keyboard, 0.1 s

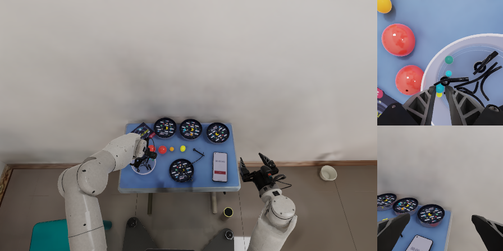R 280 952 388, -24 27 93, 97 -1 26, 82. L -196 1174 491, 8 97 21, -31 22 -93, 13. Camera 1197, 2 87 50, 100 -2 0

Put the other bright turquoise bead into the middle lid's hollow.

L> f2 s1 x1
